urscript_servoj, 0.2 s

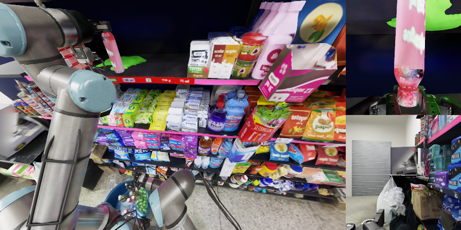R joints 137 -28 99 -250 -55 -180, 291 433 898, 15 99 0, 99 -15 0, 87. L joints 70 -92 48 -130 -70 1, 571 326 1732, 100 1 -10, -1 100 5, 33. Camera 80 -16 1773, 69 16 -70, 15 -99 -8
servoj([2.3838, -0.4973, 1.7216, -4.3680, -0.9541, -3.1348]) # right
rq_move(1) # right
servoj([1.2283, -1.6004, 0.8300, -2.2650, -1.2204, 0.0169]) # left
rq_move(158) # left

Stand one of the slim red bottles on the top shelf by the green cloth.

rq_move(0) # right
servoj([1.2296, -1.6329, 0.9107, -2.3148, -1.2216, 0.0170]) # left
rq_move(255) # left
